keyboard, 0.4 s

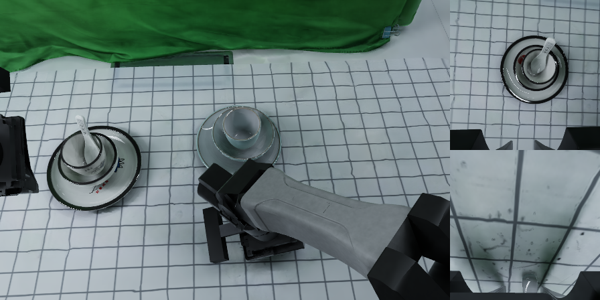R 139 663 173, 33 94 6, -17 0 99, 45. L -293 484 182, -1 93 37, 99 -3 10, 27. Camera 676, 0 89 45, 100 0 0

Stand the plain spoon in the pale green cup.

R> r5 x15 L> x1
